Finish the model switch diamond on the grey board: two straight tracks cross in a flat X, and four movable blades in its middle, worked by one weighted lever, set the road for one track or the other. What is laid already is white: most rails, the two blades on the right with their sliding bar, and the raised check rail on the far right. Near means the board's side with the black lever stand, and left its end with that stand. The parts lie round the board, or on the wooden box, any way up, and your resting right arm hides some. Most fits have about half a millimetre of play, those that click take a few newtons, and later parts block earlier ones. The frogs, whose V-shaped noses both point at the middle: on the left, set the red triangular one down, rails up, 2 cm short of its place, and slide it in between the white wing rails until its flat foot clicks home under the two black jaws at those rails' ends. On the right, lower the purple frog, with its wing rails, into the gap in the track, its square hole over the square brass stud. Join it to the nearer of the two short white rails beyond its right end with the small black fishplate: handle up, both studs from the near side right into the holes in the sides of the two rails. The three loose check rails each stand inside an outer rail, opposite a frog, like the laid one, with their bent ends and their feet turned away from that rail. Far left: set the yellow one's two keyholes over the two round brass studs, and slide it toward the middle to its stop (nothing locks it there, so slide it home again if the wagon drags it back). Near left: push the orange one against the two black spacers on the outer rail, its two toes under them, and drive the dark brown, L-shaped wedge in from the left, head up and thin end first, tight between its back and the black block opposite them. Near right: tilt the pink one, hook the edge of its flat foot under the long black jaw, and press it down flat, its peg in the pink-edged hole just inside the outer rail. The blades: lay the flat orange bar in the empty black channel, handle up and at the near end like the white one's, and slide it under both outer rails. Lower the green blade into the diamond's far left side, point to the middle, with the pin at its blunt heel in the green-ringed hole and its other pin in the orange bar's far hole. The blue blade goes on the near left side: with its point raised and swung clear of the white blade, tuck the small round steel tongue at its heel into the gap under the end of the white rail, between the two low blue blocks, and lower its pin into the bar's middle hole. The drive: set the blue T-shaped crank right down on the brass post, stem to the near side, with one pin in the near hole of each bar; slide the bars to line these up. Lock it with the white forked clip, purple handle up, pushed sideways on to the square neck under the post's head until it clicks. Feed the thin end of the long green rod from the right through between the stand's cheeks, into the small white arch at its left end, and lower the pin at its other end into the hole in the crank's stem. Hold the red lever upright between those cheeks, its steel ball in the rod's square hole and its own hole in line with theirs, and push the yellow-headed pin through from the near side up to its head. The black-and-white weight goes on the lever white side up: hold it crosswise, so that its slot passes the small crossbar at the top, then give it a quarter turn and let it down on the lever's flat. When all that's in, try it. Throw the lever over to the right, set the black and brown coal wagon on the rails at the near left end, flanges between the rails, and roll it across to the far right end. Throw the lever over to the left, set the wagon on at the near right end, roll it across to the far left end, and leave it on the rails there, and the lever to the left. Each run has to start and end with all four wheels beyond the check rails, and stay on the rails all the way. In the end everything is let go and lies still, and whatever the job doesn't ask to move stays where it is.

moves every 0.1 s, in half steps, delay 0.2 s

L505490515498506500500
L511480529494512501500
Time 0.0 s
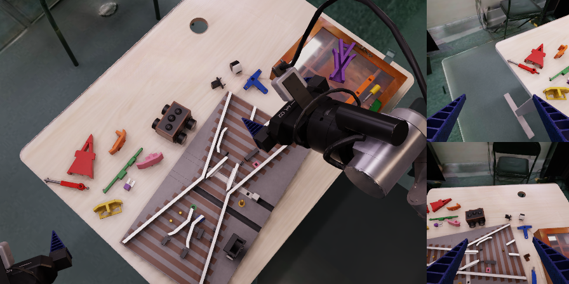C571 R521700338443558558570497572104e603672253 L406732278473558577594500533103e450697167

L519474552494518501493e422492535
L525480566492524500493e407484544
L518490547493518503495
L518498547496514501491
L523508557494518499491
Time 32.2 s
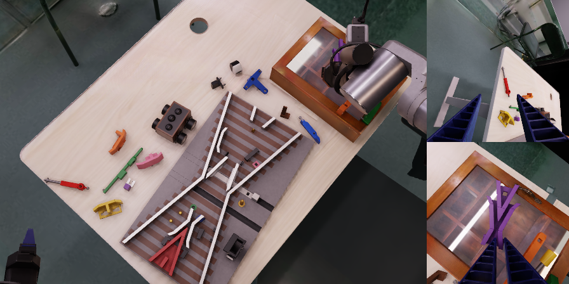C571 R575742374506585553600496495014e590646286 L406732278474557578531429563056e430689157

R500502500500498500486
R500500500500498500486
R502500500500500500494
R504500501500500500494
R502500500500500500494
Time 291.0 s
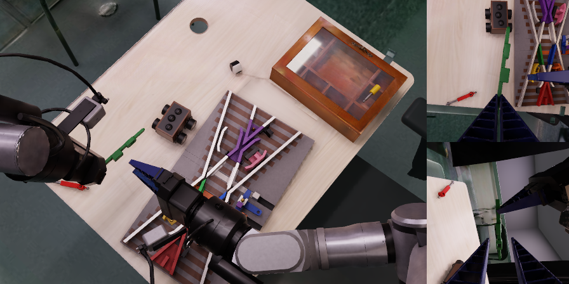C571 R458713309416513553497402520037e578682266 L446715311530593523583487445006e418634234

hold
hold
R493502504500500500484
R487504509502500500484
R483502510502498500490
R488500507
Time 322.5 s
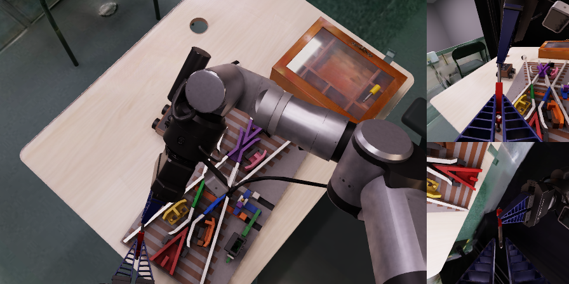C571 R466713282459566437503432427019e553658292 L464721276510509599598517489010e414682167

R499502496500500500481
R500500500500500500481
R502500500500500500493
R502500500500500500495
R502500500500500500495
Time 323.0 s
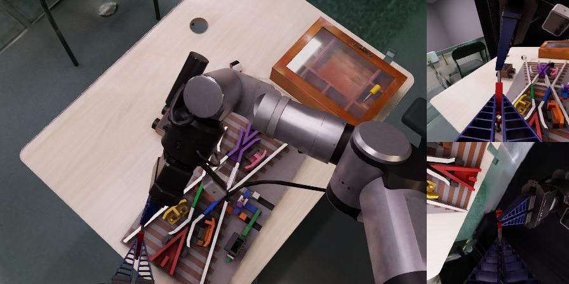C571 R465714281459566437503432427005e553658292 L464721276510509599598517489010e414682167

R502500500500500500495
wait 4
L500500500500500500514
L500500500500500500509
L500500500500500500506
hold
hold
hold
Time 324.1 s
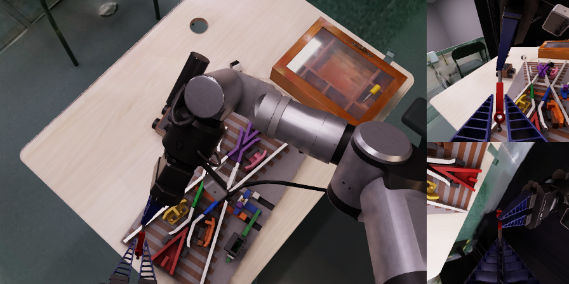C571 R466714281459566437503432427005e553659292 L464721276510509599598517488019e413681165

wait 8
L499498479
L496496458
L496498439497500497500
L495494433497500493500
L497492460492498480500
L500494492485496468500
R501482502505500503495 L501482513486494464505
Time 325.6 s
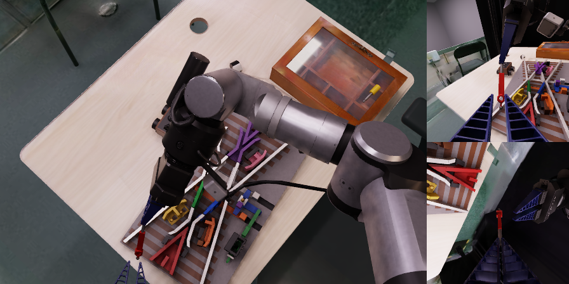C571 R466714281459566437503432427005e554658292 L462719264510511599599510489019e411677160

R501462506511500507495 L500478516488494464505
R499456512521500515495 L502474519487494466505
R498460510528500519495 L501472523487494466500
R502462509530500520495 L500466525490492465500
R500462508532498522495 L500466527490490465500
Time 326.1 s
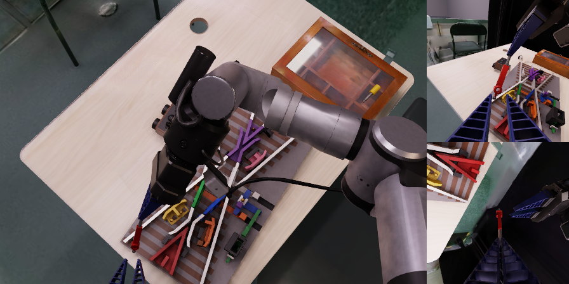C571 R465706284453570446508443418005e561655293 L462715268508521597597477497024e408674161

R501468513532498520495 L499464529489490467500e484490533
R501470513530500520495 L498462533489490467500e481490539
R501472513530500520495 L498462533489490467506
R501476513533498518495 L498460533489488467506
R499478514533498516495e538478495 L500458535489488467506
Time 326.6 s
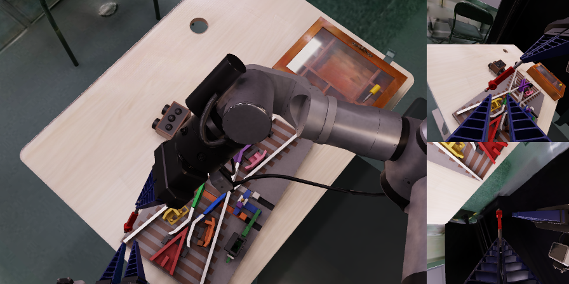C571 R465698287440573467517471406005e574651292 L461708275507530595584448511027e405672168

R499480514533500518495e539478493 L501458537489488467500
R503486513533500516495 L499460539489486467500
R504488511532498514495 L499460537491486467500
R501488513531498516495 L499462537491484467500
R501488515533500516495 L499464537489484469500
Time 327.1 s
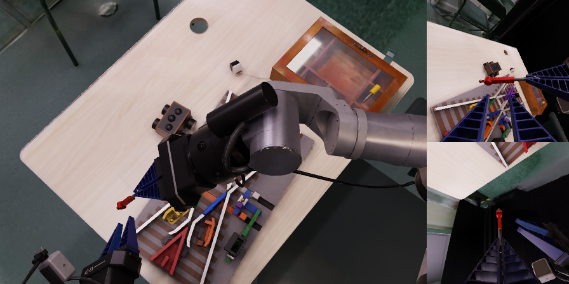C571 R465693292430570489520504402005e583648289 L460699284506539592562427528032e403671179

R503492515534500514495 L500466535491484469500
R501490513532500514495 L498466536491482469500
R501494515532500514495 L498476533489482469500
R501494513532500514495 L498474534491480469500
R501498513532502512495 L499482531489480469500
